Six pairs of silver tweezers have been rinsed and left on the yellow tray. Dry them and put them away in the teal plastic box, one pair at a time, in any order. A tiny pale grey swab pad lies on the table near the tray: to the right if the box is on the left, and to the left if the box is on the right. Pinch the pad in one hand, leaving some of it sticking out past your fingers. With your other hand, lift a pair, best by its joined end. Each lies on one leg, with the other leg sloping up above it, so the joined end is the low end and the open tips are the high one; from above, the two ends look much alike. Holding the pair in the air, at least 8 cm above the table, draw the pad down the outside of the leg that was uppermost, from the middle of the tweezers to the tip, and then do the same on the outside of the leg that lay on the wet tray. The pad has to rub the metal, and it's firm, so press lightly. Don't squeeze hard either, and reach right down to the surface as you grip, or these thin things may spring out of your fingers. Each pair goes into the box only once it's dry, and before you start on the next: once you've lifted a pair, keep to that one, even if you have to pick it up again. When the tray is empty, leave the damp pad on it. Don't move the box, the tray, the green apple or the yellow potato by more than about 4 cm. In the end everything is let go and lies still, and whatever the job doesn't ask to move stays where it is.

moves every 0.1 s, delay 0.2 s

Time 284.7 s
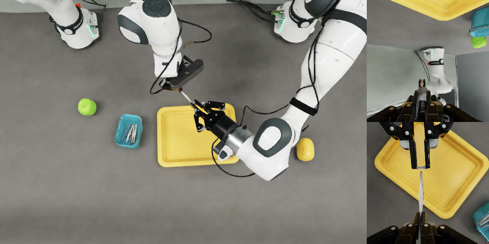C570 R483714353510599488424500435006e384606424 L497709338432520571428500431016e602648380

R499504500 L504510499458508534490
R499503500 L504515501451509539490
R500502500 L506512504460507530490
L509512506459507530490
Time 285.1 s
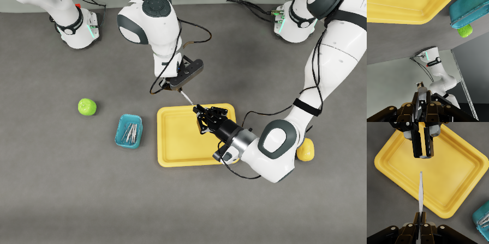C570 R483714354510599488424500435006e384606425 L498711334429521568431462439016e604647379

L510507507469505521490
L511508508464505526490
L511506509472504519490
L510508509465505525490
